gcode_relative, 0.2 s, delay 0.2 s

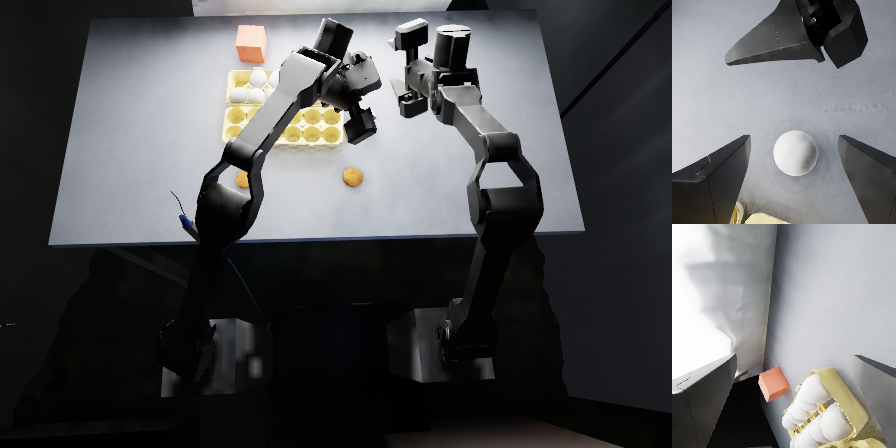R 578 -168 112, 76 42 -49, -49 -13 -86, 79. L 493 -108 83, 21 -60 -78, -97 -24 -8, 57. Camera -10 -16 841, 30 -2 -95, -5 -100 0

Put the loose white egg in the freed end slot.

T1 G91 G1 X0.0 Y0.0 Z0.0 A0.0 B0.0 C0.0 S79.9
T2 G91 G1 X0.0 Y0.2 Z-6.5 A0.2 B0.1 C0.0 S57.9
